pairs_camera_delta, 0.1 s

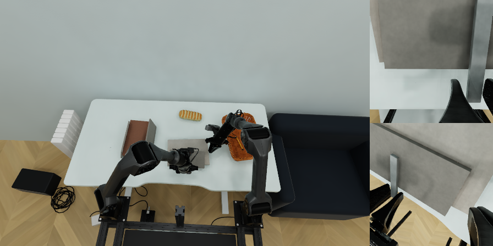R 141 150 1136, -42 74 52, 84 11 53, 0. L -6 254 1116, 0 39 92, 100 5 -2, 28. Camera 1138, 1 -52 -85

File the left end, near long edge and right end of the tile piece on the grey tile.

L: position x=+4 y=+5 z=+8 rotation rx=+0.0 ry=+0.2 rz=+0.3 grip=-1
